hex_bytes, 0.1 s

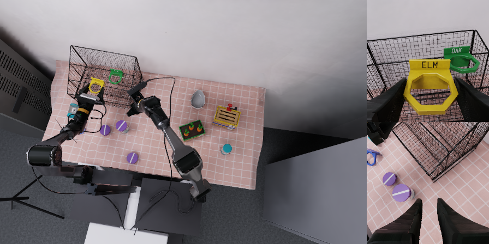R -218 972 379, -43 85 30, 74 15 66, 20. L -435 1001 489, 23 14 96, 96 9 -25, 64. Camera 1212, 1 96 29, 100 -1 0

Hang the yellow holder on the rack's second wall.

800800800800800800CC07E17FF80581A7EC7BBC63
